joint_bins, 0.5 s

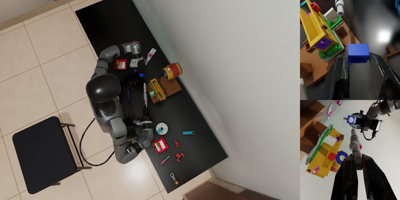R joints 9 -37 5 -20 -108 -36 -45, 187 -56 123, 38 92 1, -54 21 82, 10. L joints -58 68 -60 38 -43 -54 -85, 260 155 116, -14 -76 -63, -80 46 -38, 26. Camera 87 -322 1257, 12 25 -96, 90 -44 0

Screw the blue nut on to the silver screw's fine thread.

128 128 128 128 128 128 128 0 133 131 124 101 123 147 150 0
